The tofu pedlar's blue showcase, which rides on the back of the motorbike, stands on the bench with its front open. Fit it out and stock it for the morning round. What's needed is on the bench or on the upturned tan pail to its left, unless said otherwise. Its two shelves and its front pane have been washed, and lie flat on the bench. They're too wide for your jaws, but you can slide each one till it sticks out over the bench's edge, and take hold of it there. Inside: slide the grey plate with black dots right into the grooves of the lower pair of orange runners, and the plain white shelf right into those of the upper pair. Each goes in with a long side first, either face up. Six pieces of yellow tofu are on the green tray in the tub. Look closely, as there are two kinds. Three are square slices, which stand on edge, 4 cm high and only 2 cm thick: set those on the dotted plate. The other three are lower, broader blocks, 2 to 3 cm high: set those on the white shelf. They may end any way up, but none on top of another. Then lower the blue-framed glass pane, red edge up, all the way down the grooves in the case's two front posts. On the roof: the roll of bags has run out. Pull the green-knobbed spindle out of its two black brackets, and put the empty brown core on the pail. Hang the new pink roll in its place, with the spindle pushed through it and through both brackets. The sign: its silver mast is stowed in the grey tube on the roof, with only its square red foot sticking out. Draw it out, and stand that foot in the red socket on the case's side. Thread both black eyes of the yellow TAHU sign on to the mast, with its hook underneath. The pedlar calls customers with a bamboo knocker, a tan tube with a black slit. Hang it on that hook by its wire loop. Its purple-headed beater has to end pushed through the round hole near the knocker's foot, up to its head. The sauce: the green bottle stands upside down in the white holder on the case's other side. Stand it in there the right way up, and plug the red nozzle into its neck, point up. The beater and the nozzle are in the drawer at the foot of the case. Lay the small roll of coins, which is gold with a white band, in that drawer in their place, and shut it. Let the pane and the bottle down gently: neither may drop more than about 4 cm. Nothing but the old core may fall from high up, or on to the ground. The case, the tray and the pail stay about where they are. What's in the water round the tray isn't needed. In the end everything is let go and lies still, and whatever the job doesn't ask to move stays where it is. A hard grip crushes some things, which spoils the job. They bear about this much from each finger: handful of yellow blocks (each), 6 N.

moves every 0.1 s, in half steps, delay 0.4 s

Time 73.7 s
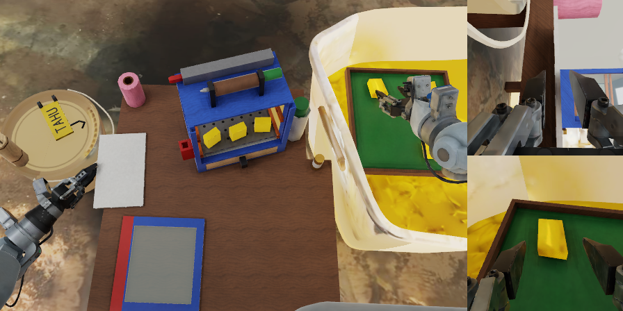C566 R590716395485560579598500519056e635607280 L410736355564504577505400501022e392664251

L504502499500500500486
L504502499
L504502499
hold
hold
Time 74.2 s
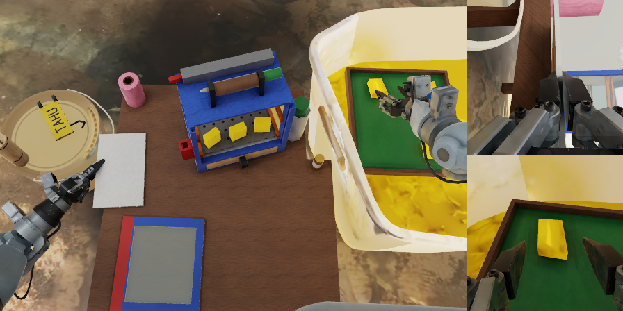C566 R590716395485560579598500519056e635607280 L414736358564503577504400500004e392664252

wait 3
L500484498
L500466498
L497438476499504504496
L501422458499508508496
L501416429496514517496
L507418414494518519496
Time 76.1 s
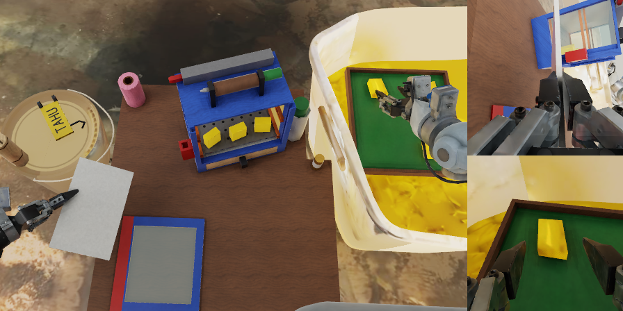C566 R590716395485560579598500519056e635607280 L414701324573530562543410494004e373599240

L561476454536516530496
L559476458536516530496
L560478462534516528496
L558480468536516530496
L559484472536514530496e495500410
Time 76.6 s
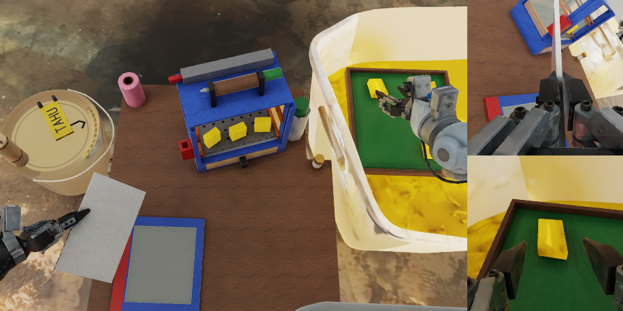C566 R590716395485560579598500519056e635607280 L425693312572534560563431464004e378582243

L558480482538514529496
L562480496542514529496
L564482500542514527496e495530414
L563488502540512527496
L565492504538514529496
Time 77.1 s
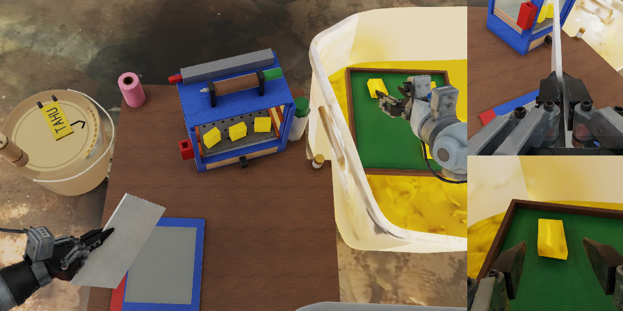C566 R590716395485560579598500519056e635607280 L439691302571537560570468437004e379577236

L569496505536514530496
L570500509538514529496
L574502513538512527496e484552502
L575504519538510527496e482558516
L578502524540508527496
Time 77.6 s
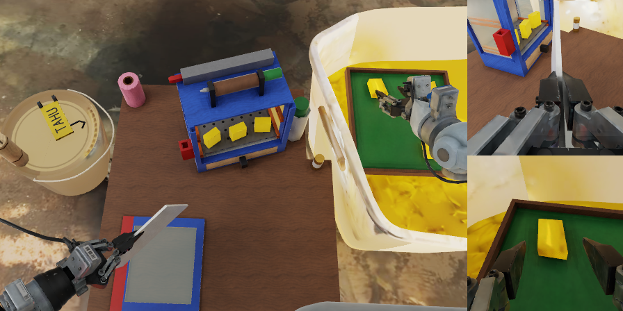C566 R590716395485560579598500519056e635607280 L454690301569536563563513423004e378583221

L580504524542506527496
L584508528542504527496
L586510529540502527496
L589510533542502527496
L589512537542500527496
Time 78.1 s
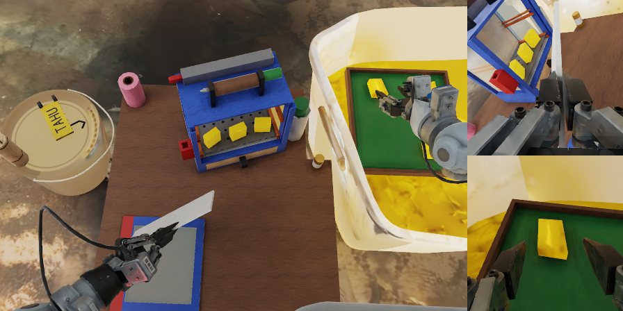C566 R590716395485560579598500519056e635607280 L471693306565532569546556431004e374597227

L587518537542500527496
L587518537544500527496
L586520539544500527496e558630559
L584518542544500527496e564622540
L570522545540496525496
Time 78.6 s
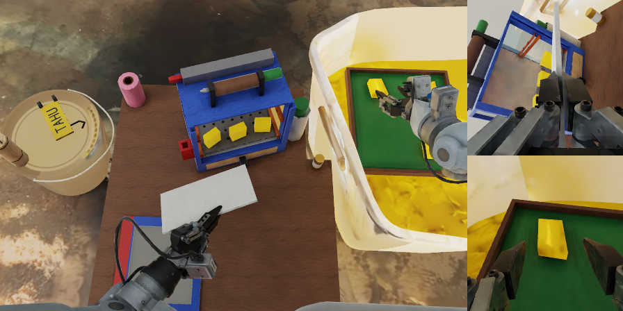C566 R590716395485560579598500519056e635607280 L491696315559520579526587459004e375625249

L564522546537496523496
L521528542520492514496
L492526535504492503496
L492510519e503510479
L499500508e502508482
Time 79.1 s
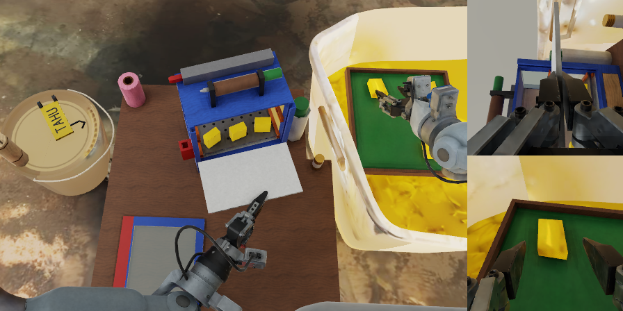C566 R590716395485560579598500519056e635607280 L514699324558501581504600496004e388654259

L496500502
hold
hold
hold
hold
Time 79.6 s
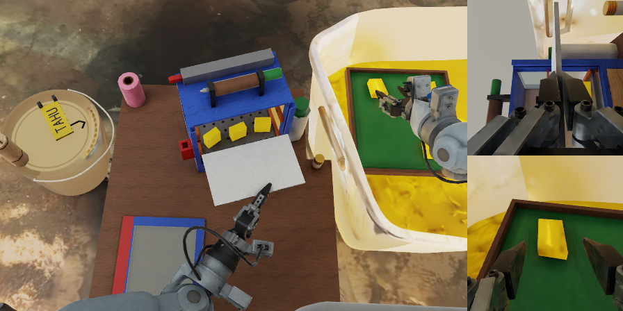C566 R590716395485560579598500519056e635607280 L515703329555499583500600501004e392664249

hold
L501498508
L502496516
L499496522
L497496525e505512477
L495500527e504514469
L489502526
L491502523
L490502530
L488502534e506510483
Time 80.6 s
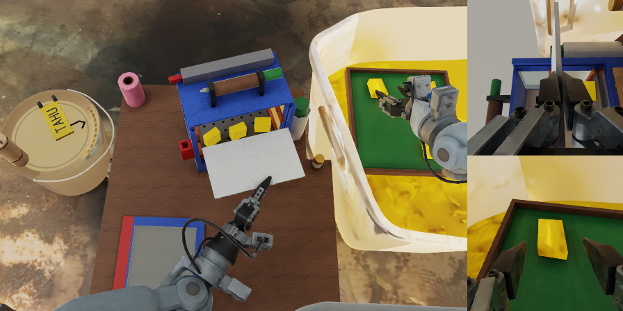C566 R590716395485560579598500519056e635607280 L515702333556499583500600502004e392665248

L495498523e507514477
L495502511
L499502504
hold
hold
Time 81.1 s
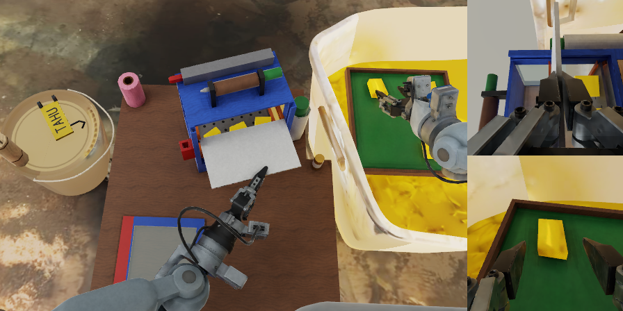C566 R590716395485560579598500519056e635607280 L513702339555499583500600502004e393666245

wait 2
L496500515
L492500529
L486500550
L483502559e510512501
L482500563500498502496e512514498
L480500561
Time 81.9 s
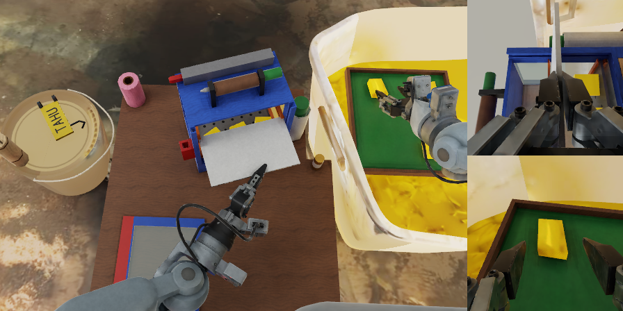C566 R590716395485560579598500519056e635607280 L512702341555499583501600501004e394668244

L481500559
L480500563
L482500561
L482500561500496502496e514510516
L486500548e513510510
